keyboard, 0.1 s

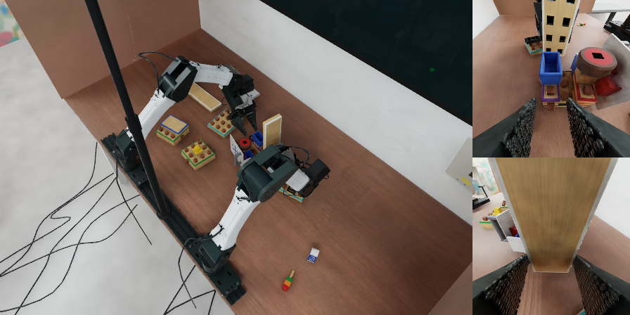R 138 989 708, -49 26 83, 84 -8 53, 63. L 57 1001 861, 46 50 -74, -85 0 -53, 45. Camera 1070, 0 81 59, 100 0 0

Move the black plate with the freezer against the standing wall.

R> d1 r1 x41
